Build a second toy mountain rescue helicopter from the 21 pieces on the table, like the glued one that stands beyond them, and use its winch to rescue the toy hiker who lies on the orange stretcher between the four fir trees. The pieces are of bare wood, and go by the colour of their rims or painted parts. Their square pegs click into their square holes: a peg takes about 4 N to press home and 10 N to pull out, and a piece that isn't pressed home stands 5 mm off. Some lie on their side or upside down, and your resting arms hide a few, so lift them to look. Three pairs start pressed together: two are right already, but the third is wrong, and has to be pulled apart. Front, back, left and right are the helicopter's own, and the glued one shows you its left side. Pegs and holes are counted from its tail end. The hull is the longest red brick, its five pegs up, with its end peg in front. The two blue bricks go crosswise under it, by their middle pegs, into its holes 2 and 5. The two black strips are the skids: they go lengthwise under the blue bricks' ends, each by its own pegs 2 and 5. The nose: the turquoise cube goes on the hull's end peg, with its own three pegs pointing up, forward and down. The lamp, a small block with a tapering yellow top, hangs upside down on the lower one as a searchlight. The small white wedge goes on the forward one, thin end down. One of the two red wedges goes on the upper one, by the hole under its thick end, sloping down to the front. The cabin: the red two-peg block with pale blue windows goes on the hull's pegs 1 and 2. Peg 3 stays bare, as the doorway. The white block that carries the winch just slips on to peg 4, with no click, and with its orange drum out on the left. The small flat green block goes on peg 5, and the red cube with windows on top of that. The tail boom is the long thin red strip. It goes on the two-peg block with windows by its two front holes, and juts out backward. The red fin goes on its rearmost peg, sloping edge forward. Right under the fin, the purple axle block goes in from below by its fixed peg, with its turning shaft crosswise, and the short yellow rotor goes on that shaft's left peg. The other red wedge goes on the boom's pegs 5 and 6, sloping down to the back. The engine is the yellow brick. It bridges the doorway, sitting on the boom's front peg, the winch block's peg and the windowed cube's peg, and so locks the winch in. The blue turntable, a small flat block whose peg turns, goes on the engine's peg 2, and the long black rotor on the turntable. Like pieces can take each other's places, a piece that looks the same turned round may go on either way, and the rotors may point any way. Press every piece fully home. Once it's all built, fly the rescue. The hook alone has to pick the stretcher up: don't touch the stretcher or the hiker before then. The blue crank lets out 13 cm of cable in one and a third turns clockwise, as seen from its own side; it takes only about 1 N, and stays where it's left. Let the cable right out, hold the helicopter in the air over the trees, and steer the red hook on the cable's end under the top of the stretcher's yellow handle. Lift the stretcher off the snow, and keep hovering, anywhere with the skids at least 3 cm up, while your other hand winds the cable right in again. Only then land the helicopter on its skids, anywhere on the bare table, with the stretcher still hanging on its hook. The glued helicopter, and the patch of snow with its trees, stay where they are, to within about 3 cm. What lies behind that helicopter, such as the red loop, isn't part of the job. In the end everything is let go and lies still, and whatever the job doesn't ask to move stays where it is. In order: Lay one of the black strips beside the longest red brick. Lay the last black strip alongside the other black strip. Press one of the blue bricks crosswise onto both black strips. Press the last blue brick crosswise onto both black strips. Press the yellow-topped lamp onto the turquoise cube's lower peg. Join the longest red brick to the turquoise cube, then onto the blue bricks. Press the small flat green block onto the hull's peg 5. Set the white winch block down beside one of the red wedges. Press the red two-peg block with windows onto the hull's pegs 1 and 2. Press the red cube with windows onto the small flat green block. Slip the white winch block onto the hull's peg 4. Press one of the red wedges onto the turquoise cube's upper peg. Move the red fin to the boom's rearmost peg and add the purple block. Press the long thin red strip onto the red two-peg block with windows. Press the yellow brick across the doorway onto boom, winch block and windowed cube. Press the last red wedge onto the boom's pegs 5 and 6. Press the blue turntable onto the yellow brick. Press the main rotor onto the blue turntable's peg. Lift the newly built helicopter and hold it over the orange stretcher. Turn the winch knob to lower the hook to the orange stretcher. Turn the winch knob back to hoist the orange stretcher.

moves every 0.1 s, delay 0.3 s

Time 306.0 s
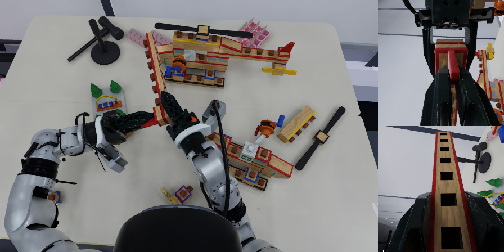C565 R490616321452505587517599503031e529647255 L486618310596481520518598505006e431623263

R500497499501500500490 L502498500
R504497501501502500490 L501498501
R505497502501502501490
R507497503501503501490 L499499500500500500495
